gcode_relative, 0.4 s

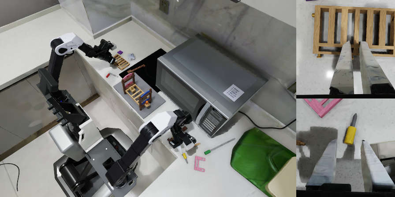R 346 -455 45, -13 -64 -75, -98 20 0, 35. L 469 334 52, 65 3 -76, 5 -100 0, 13. Camera 37 -514 989, 35 39 -85, 74 -67 0

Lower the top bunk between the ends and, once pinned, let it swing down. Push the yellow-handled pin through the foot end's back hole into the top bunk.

T1 G91 G1 X0.0 Y0.0 Z0.0 A0.0 B0.0 C0.0 S36.2
T2 G91 G1 X5.4 Y-1.7 Z-14.2 A0.0 B0.0 C0.0 S12.3
